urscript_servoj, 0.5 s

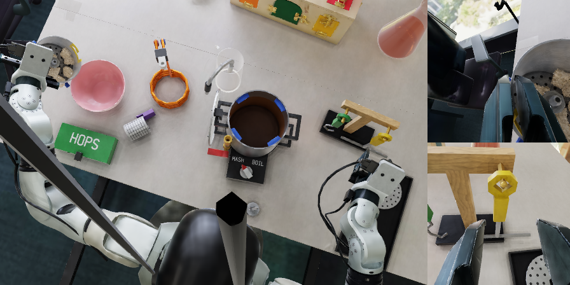R joints -12 -54 -10 -29 73 46 -37, 337 -253 137, 91 -11 -39, -11 -99 2, 42. L joints 3 71 42 10 -16 40 -27, 268 511 188, 78 49 -39, 21 -79 -57, 5. Camera 87 24 936, 18 7 -98, 38 -92 0
servoj([-0.2054, -0.9470, -0.1665, -0.5125, 1.2789, 0.7995, -0.6539]) # right
rq_move(124) # right
servoj([0.0446, 1.2462, 0.7245, 0.1792, -0.2723, 0.6922, -0.4690]) # left
rq_move(240) # left

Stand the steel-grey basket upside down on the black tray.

rq_move(123) # right
servoj([0.2076, 1.1012, 0.6317, -0.1612, -0.0424, 0.6274, -0.1543]) # left
rq_move(255) # left
